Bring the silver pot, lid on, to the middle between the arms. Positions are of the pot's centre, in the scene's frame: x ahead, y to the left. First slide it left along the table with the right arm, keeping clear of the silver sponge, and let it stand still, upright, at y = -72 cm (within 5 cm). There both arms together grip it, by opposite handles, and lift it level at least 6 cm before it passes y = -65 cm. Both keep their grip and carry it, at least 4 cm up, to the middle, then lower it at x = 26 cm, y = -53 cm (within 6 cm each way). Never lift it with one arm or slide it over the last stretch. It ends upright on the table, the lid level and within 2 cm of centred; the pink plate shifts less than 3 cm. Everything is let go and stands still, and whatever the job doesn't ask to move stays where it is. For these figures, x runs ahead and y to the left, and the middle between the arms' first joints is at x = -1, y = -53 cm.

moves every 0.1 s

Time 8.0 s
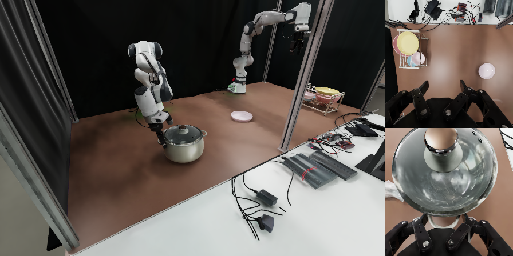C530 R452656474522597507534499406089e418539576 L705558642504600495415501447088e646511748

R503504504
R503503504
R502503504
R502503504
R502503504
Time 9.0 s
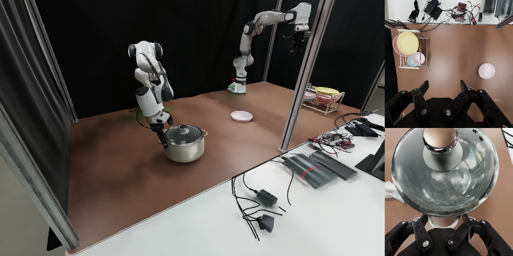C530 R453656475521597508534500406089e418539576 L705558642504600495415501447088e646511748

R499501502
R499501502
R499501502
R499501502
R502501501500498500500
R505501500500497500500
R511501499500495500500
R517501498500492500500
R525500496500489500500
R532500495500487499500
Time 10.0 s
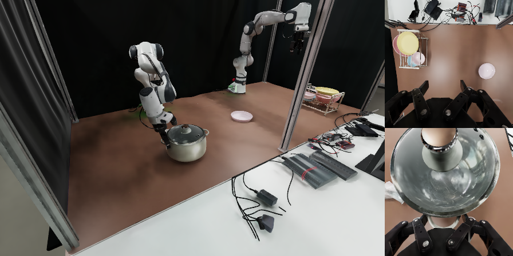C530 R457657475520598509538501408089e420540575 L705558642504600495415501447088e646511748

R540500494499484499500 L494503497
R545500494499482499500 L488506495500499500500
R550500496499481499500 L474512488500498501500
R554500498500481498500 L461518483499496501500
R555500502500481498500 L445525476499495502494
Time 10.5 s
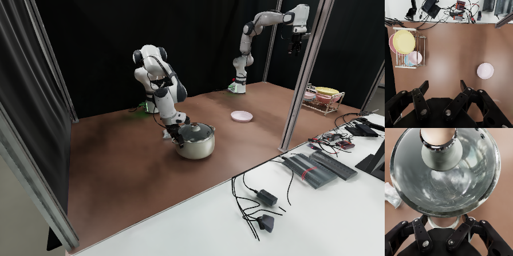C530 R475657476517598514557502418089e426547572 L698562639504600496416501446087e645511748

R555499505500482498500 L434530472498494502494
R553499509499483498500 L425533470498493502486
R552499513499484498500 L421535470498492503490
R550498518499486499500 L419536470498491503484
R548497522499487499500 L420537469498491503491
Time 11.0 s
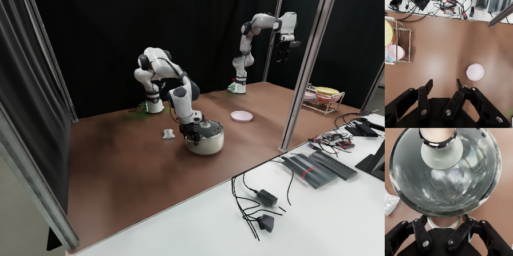C530 R495658482514598517571502430089e434552572 L670575627502600495420498440066e641511746

R546497526500488499500 L421538467498491503485
R544497529500489498500 L421539466498491504491
R542497532500490498500 L422539464498491504485
R540497534500492498500 L422539464499491504491
R537497538499493499500 L423539463499491503484
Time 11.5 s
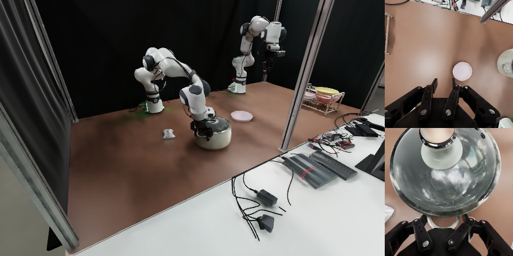C530 R512658493513597519579502439089e440552575 L639589615498600494426494433043e639514739

R535497542499495499500 L423539462499491503491
R533497546499496499500 L425538459499491502488
R530496549499497499500 L425537457498491502495
R528495551 L425536455498491502500
R525493551 L425537454498492502500
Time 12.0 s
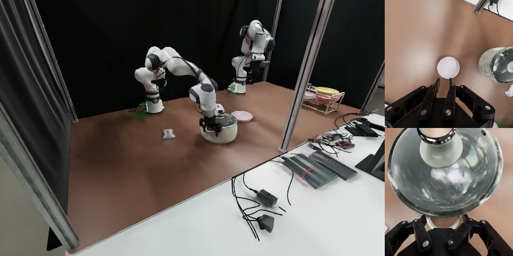C530 R527659509512597521582502443089e445550579 L610605604494600492433491427030e635520726

R521492549 L429535455499492502500
R518491547 L434533456499492502500
R513491542 L443528459499493501500
R510491537 L451525462498494501500
R505492530 L462518467498495500500
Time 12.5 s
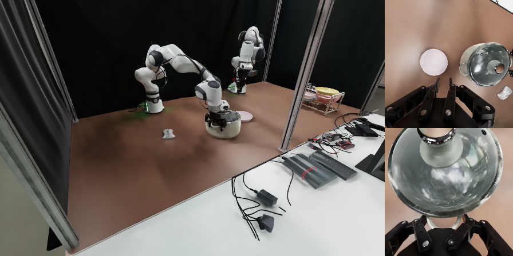C530 R536659523511597521583503444089e447545584 L586618594492599492438489422030e630531712

R503492525 L470514471498496500500
R499492518 L480508476498497500500
R498492514 L487504481498497499500
R496492510 L494501485498498499500
R496492508 L497498488
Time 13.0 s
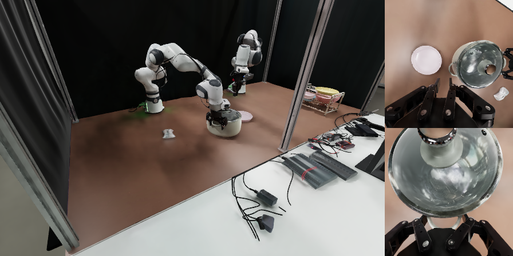C530 R538659527511597520582503444089e448544585 L579622590491599492440488421030e627537707

R495493507 L499497490
R495493507 L499497491
R495493507 L499497492
R495493507 L499498492
R495493507 L499498494
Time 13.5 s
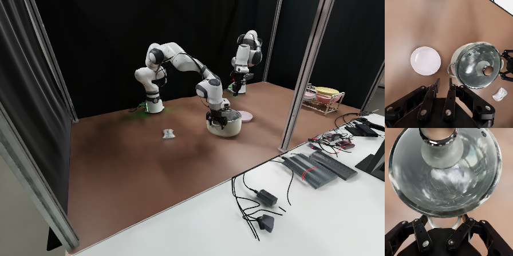C530 R538658527512597519582501443089e447543586 L579621588492599490440487421030e627537706

R495494507 L499499496
R495497506
R495500505
R495501505 L502500502
R495501505 L502500502
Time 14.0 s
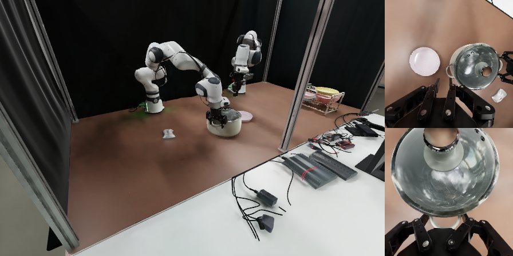C530 R538657528512598518582500443089e447541587 L579621587492599490441487421030e626538705

R495501504 L501499502
R496501504
R496501503
R497501502
R498501502
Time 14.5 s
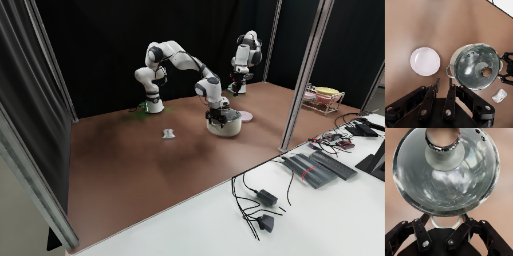C530 R537657529513597519582500443089e446540587 L579621587493599490441488421030e626538705

R498501501
R499501501
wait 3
R495499495 L500501501
R491496490 L500503501
R487482483 L500506501500499500500
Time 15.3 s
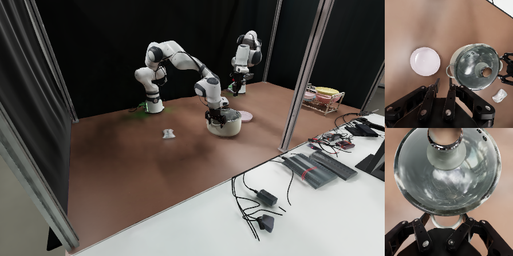C530 R536657529513597519582500443089e446540587 L579621587493599490441488421030e626539705

R482468476 L499509501
R485454475500512503476 L499514500500497500500
R490444477500524504476 L499518500500497500500
R497449482500537506460 L498520499500497500500
R501459486500545508468 L498521497499497500500
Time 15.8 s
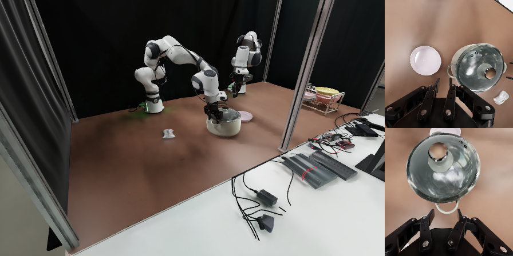C530 R532643525514597519568505427062e442535590 L579625588493599492442489419030e626539704

R502473488501550510464 L498520496498497500500
R502483489501552511473 L498520495498496500500
R501491489501553511483 L499520495498496500500
R500494488501553511493 L499520495498497500500
R500495487500554511500 L499520495498497500500
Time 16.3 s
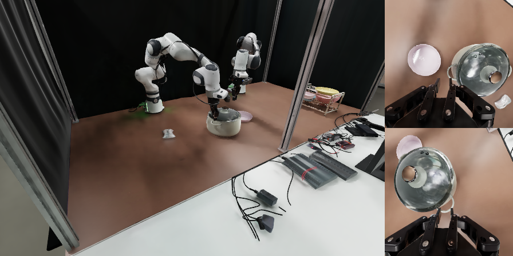C530 R533638525511598516511514402030e444532594 L578630587493599492445490417030e625541703

R500495487500554510500 L498520495498497500500
R501494487499549509500 L498519495497497500500
R502494487499545508500 L498517495497497500500
R502494487499536507500 L499514496497497500500
R502494487498530506500 L500512496498498500500
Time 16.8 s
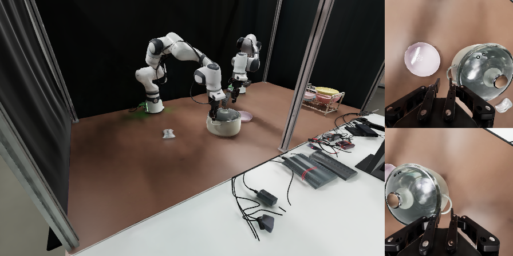C530 R532639525508599513458515411030e446532597 L578635587493599492448489415030e625543702

R502493487498521504500 L500509496
R502493487498515503500 L500508496
R502493487498510502500 L500507496
R502493487498507502500 L500506496
R502493487497505502500 L500505496497499500500
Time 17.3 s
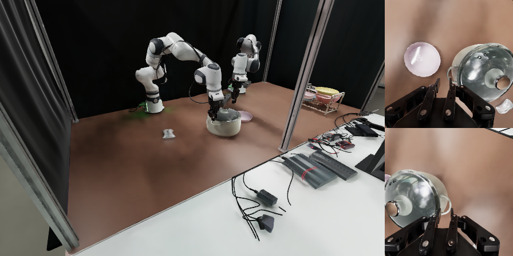C530 R532639525508599513446515417030e447532597 L578636587493599492448490415030e625543702

R503493487497504501500 L500505496497499500500
R503493487497503501500 L500505497
R503494488498502501500 L500504499
R502496491
R502500494
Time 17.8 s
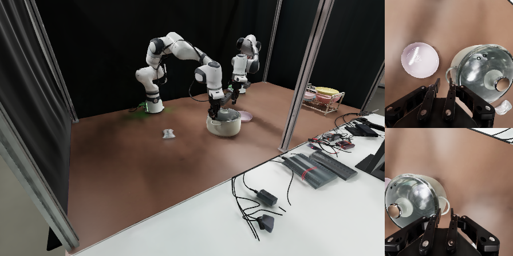C530 R533636522508599511443513419030e448532598 L577637586493599490449488415030e624543702

R501503496
R501505497
R500506498
R500504498
R500502498
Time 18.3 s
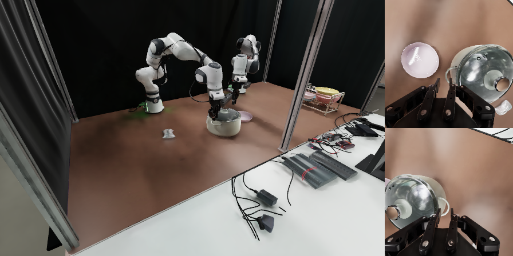C530 R533637522507599511443513419030e448533597 L577638586493599489449488415030e624543702

hold
R499498499
hold
hold
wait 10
R498506501500502500500 L500507500
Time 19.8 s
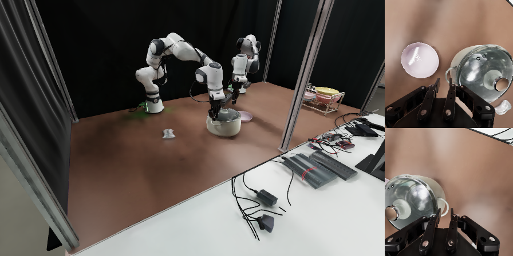C530 R533637521507599510443512419030e448533597 L577637586493599489449487415030e624543702

R496513501 L500513499501502500500
R495523502500503500500 L499523498
R496531502 L498530495500503500500
R499534500 L496534493
R502535499 L495535492
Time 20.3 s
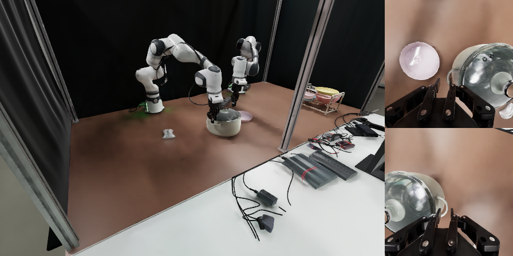C530 R531644523506599511441512420030e449534596 L578644586494599490448489415030e624545701

R504532499 L494531492
R505528499 L495527492
R506524499 L495522491
R506520499 L496519491
R506516499 L496515491
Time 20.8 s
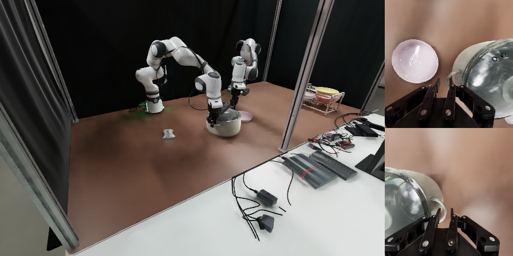C530 R531651523505599511441512420030e450536595 L577651586494599491448489416030e624548699

R506514499 L497513491
R506511499 L497510492
R505509498 L497508492
R505508498498501498470 L497507492499501501470
R505508498498501498470 L497507492499501501470
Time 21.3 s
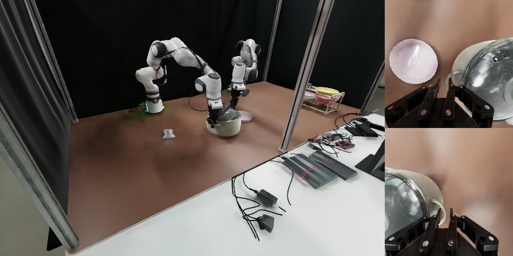C530 R532653523506599510441512420022e451537595 L577652585494599489447488416021e623549698

R504507499499501498473 L498507493500501500474
R503506500500501499483 L501508497501501500484
R500505498500501499489 L502509498502501500490
R500505498500501499489 L502509498502501500490
R500505498500501499489 L502509498502501500490
R500505498 L502509498
R500505498 L502509498
R500505498 L502509498
R500505498 L502509498
R500505497 L502509498
R500505498 L502509498
R500505498 L502509498
R500505498 L502509498
R500505498 L502509498
R500505498 L502509498
R500505498 L502509498
R500505498 L502509498
R500498498 L502500498
R500491498 L502491498
R500479498 L502480498
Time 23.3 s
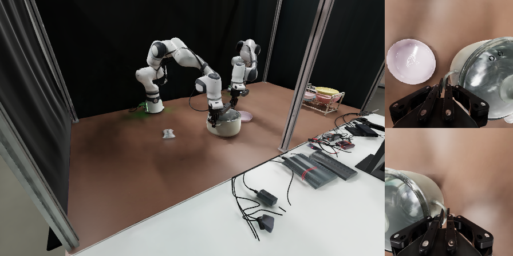C530 R532653523507599510441512420011e451537595 L576652584493599489447487416010e623549698

R500468498 L502468498
R500449498 L502449499
R499430497 L501432498
R498415505 L500419506
R497424505 L498429507
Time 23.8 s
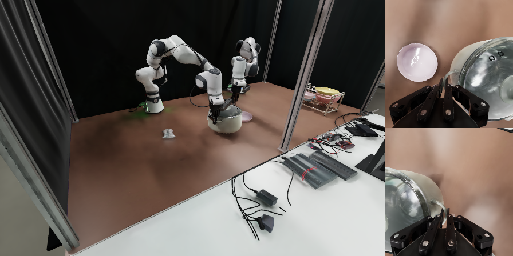C530 R534644523508599510441512420011e449534597 L577641584496599490446489416010e623547700

R496423513 L497428515
R495436526 L496441528
R495444538 L496450540
R495453542 L496458543
R495462549 L496466551
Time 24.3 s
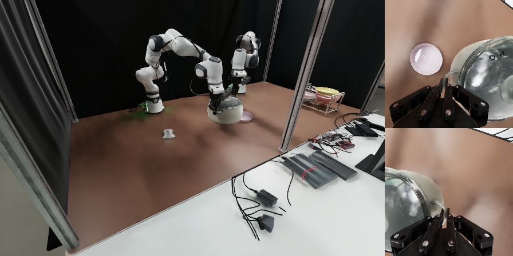C530 R534631531507599510441513420011e445527603 L577629592496600491445491417010e624537707

R494467553 L496472554499499503490
R494470549 L495476551498499503490
R495472551 L496477552497498503490
R496472552 L496477554497498503490
R496472547 L496477549496498504490
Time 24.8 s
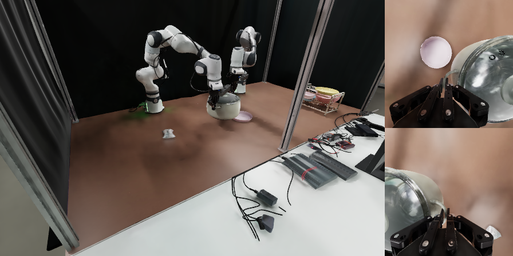C530 R533630547505599512441513420011e441522610 L577628608496600493445492417010e626526718

R496471549498501498490 L496477551496498503490
R496471550498501498490 L496476552496498503490
R497471546498501498490 L496476547496498503490
R497472547498501498490 L497476549496498503490
R497472548497501497490 L497477550496498503490
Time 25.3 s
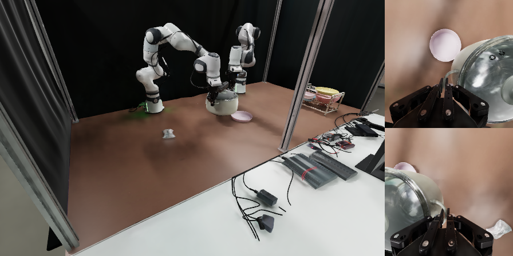C530 R533630564505599512441513420011e437517617 L577628625496600494445493417010e627518730

R497473544497501497490 L497477546495498503490
R497473546497501497490 L497477548495498503490
R497472547498501497490 L497477549495498503490
R498473542498501497490 L497477544495498503490
R498473544498501497490 L498477545495498503490
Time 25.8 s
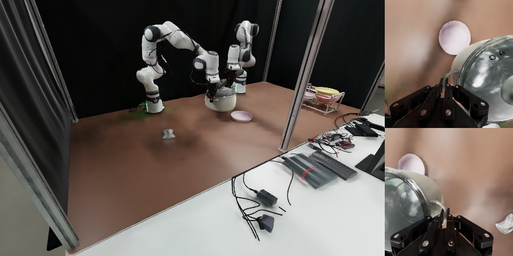C530 R532630581504599512441512420011e433514624 L576627641496600494445493417010e627512744

R499473545498502497490 L499477546495499503490
R498474542498502496490 L499478542495499502490
R498474544498502496490 L499478544495499502490
R498474546498502496490 L499478546495499502490
R498474542499502497490 L498479542495499503490
